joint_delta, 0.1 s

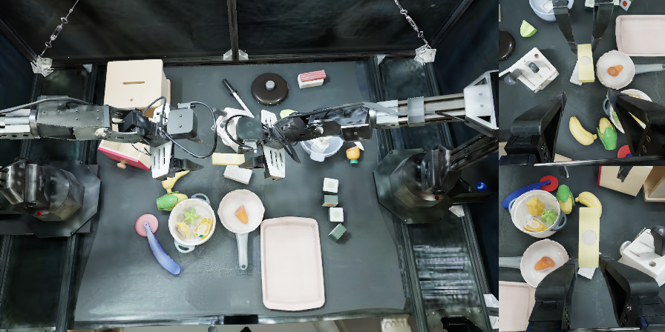R joints -11 -3 31 26 20 -34, 43 -15 154, -4 70 -72, 100 6 1, 25. L joints 9 -17 33 -9 34 12, 42 82 199, 1 -65 -76, -100 -2 1, 54. Camera -236 -19 891, 33 -2 -94, -4 -100 0

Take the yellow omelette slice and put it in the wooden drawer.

R496493488510494499487 L504500486500507501499
